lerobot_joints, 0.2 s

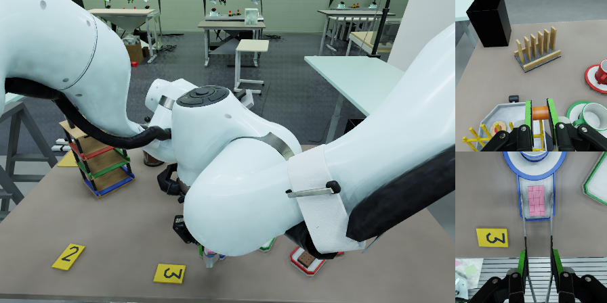R joints 16 -6 46 -134 2 132 63, 235 35 96, 8 0 -100, 1 -100 0, 37. L joints -46 18 12 -110 -88 134 118, 521 -103 157, 6 -87 -50, -100 -6 0, 22. Camera -94 1 563, 83 1 -57, 1 -100 1
{"right_j1.pos": 16.0, "right_j2.pos": -6.2, "right_j3.pos": 46.2, "right_j4.pos": -133.5, "right_j5.pos": 2.0, "right_j6.pos": 131.8, "right_j7.pos": 63.4, "right_grip.pos": 41, "left_j1.pos": -46.5, "left_j2.pos": 17.5, "left_j3.pos": 11.7, "left_j4.pos": -110.5, "left_j5.pos": -88.2, "left_j6.pos": 134.1, "left_j7.pos": 118.2, "left_grip.pos": 25}

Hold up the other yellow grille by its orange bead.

{"right_j1.pos": 16.2, "right_j2.pos": -6.8, "right_j3.pos": 46.0, "right_j4.pos": -133.1, "right_j5.pos": 2.8, "right_j6.pos": 130.9, "right_j7.pos": 62.7, "right_grip.pos": 41, "left_j1.pos": -46.5, "left_j2.pos": 17.5, "left_j3.pos": 11.7, "left_j4.pos": -110.5, "left_j5.pos": -88.2, "left_j6.pos": 134.1, "left_j7.pos": 118.2, "left_grip.pos": 0}
